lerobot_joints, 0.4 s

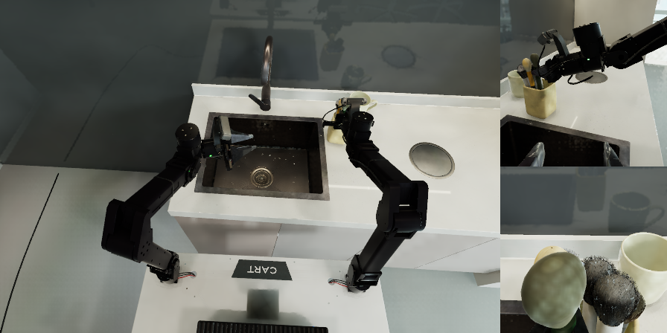R joints 2 103 71 16 3 -1, 552 -278 153, 95 2 -31, 2 -100 1, 13. L joints -15 85 54 30 62 0, 340 56 243, 23 -97 -1, -97 -23 2, 40. Camera -143 34 912, 51 2 -86, 4 -100 0
{"right_j1.pos": 2.1, "right_j2.pos": 102.8, "right_j3.pos": 70.9, "right_j4.pos": 15.7, "right_j5.pos": 2.8, "right_j6.pos": -0.6, "right_grip.pos": 15, "left_j1.pos": -14.6, "left_j2.pos": 85.4, "left_j3.pos": 54.5, "left_j4.pos": 30.5, "left_j5.pos": 61.9, "left_j6.pos": -0.1, "left_grip.pos": 45}

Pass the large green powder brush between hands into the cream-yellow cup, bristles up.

{"right_j1.pos": 2.1, "right_j2.pos": 102.8, "right_j3.pos": 70.9, "right_j4.pos": 15.8, "right_j5.pos": 2.8, "right_j6.pos": -0.6, "right_grip.pos": 32, "left_j1.pos": -14.6, "left_j2.pos": 85.4, "left_j3.pos": 54.5, "left_j4.pos": 30.5, "left_j5.pos": 61.9, "left_j6.pos": -0.1, "left_grip.pos": 47}
